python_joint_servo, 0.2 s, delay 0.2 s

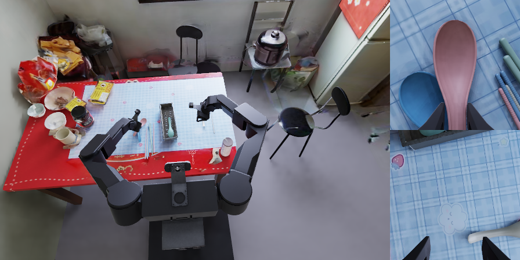R joints -79 29 93 -59 -74 48 47, 547 -117 152, 6 43 -90, 99 -17 -2, 43. L joints 61 -38 -83 56 74 -8 -42, 592 283 26, 39 -21 -90, -47 -88 0, 19. Camera -181 -47 1259, 50 -3 -87, -8 -100 -1
right.servo_j([-1.371, 0.500, 1.617, -1.037, -1.283, 0.837, 0.821])
right.gripper.move(0.043)
left.servo_j([1.058, -0.664, -1.443, 0.969, 1.288, -0.146, -0.732])
left.gripper.move(0.019)

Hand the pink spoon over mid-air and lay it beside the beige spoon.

right.servo_j([-1.381, 0.505, 1.624, -1.035, -1.276, 0.835, 0.823])
right.gripper.move(0.045)
left.servo_j([1.088, -0.705, -1.424, 1.065, 1.302, -0.107, -0.797])
left.gripper.move(0.014)
